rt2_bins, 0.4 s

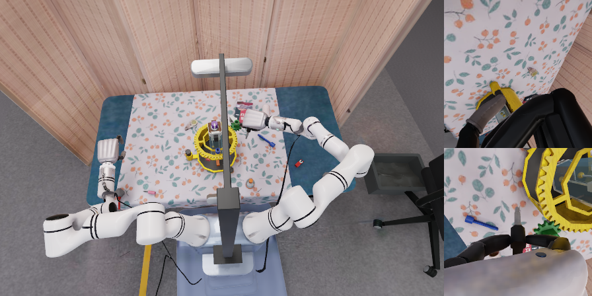R 456 -140 240, 11 10 -99, 31 94 13, 19, tips -7 99 117, -21 115 147, -26 82 95, -39 82 75, -57 86 66. L 382 439 259, 50 -44 -75, 86 10 51, 31, tips 16 93 117, 38 127 140, 39 81 90, 54 82 79, 65 87 60. Camera -183 14 1245, 48 -2 -88, -6 -100 -2

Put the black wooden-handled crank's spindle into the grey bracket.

0 163 161 168 100 92 165 230 128 128 128 128 128 128 128 128 128 128 128 128 128 128 128 128 128 128 128 128 128 164 128 128 128 128 128 128 128 128 128 128 128 128 128 128 128
